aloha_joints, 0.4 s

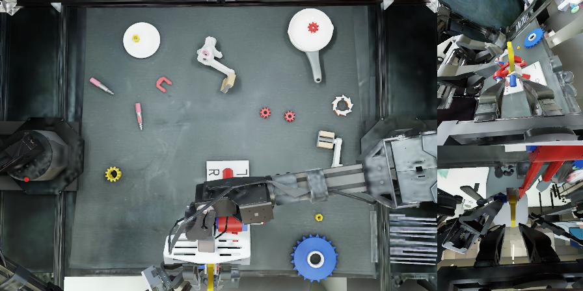R joints 8 28 -23 54 78 92, -255 24 226, -80 1 -60, -2 -100 1, 29. L joints -54 19 12 76 69 -70, -239 49 166, 39 -85 -37, -72 -2 -70, 31. Camera -21 -3 832, 6 1 -100, 0 -100 -1
[-0.941, 0.328, 0.218, 1.333, 1.209, -1.214, 0.50, 0.144, 0.494, -0.408, 0.936, 1.367, 1.600, 0.47]

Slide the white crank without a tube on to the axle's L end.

[-1.003, 0.282, 0.208, 1.288, 1.295, -1.242, 0.51, 0.080, 0.415, -0.353, 0.895, 1.434, 1.593, 0.49]
